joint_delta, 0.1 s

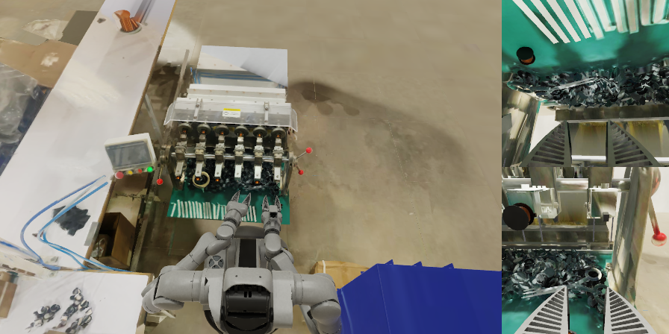R joints -106 -18 -27 -124 17 -23 -37, 530 -114 131, 94 -2 -35, -2 -100 0, 46. L joints 90 31 35 -129 142 -35 -39, 543 31 144, 87 -22 -43, 25 97 0, 47. Camera -165 3 1469, 55 0 -83, 3 -100 2

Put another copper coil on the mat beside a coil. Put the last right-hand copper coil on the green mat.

R527535462438487408454502 L538526417416438444456501
